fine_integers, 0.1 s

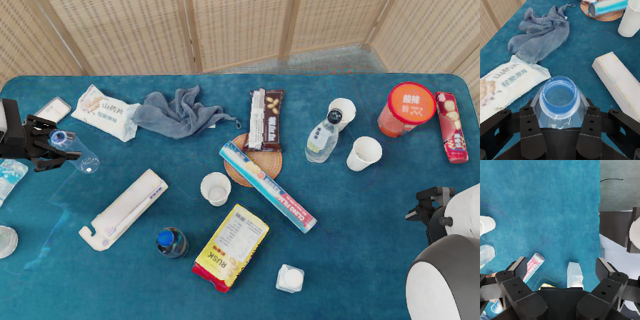R 329 -257 316, -2 0 -100, -100 0 2, 85. L 526 435 126, 30 -58 -76, -88 -47 1, 44. Camera 242 12 856, 36 3 -93, 9 -100 0
32928,-25687,31599,22064,-22158,-250,8493,52648,43512,12625,22710,-13512,8404,4442

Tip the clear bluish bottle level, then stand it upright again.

32926,-25687,31597,22063,-22157,-251,8493,52435,43195,14414,23279,-13749,7844,418
